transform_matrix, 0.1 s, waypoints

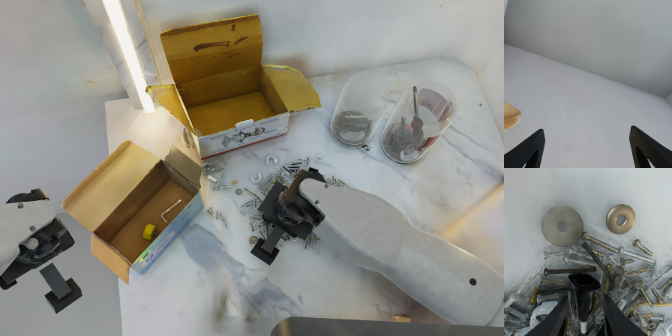R 415 51 19, 7 12 -99, 49 86 13, 28. L 286 460 195, -2 42 -91, -68 66 32, 69. Camera 155 96 966, 36 2 -93, 6 -100 0
right matrix: -0.871 0.486 0.065 0.415 0.490 0.863 0.118 0.051 0.001 0.135 -0.991 0.019; gripper: 0.028
left matrix: -0.736 -0.676 -0.025 0.286 -0.621 0.661 0.420 0.460 -0.268 0.325 -0.907 0.195; gripper: 0.069

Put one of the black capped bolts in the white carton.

right matrix: -0.866 0.495 0.066 0.417 0.500 0.858 0.118 0.049 0.002 0.135 -0.991 0.019
left gripper: 0.070
